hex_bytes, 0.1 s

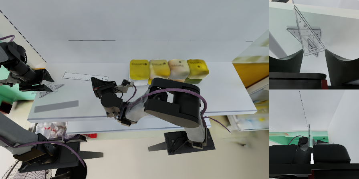R -162 493 309, -37 1 93, 1 100 -1, 2. L -419 589 320, 1 100 0, -17 0 99, 57. Camera 618, 5 88 47, 100 -5 0

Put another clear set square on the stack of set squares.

800800800800800800FFF8037FD8068008008007D7
